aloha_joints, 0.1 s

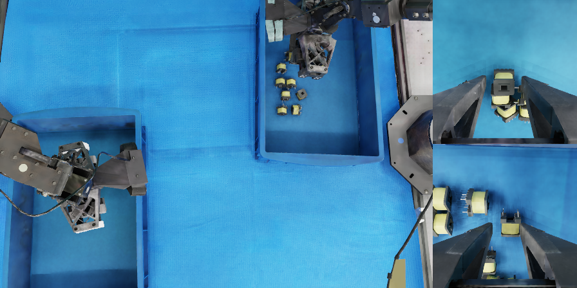R joints -39 7 40 19 32 -55, 192 -182 35, -1 26 -97, 100 0 0, 23. L joints -20 2 46 -1 42 -33, -95 214 34, -1 0 -100, -97 -24 0, 30. Camera -163 9 802, 21 -4 -98, 0 -100 4
[-0.356, 0.029, 0.802, -0.016, 0.737, -0.584, 0.49, -0.686, 0.131, 0.699, 0.338, 0.562, -0.956, 0.38]

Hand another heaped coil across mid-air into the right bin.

[-0.351, 0.036, 0.808, -0.020, 0.724, -0.575, 0.50, -0.688, 0.111, 0.687, 0.333, 0.572, -0.940, 0.38]
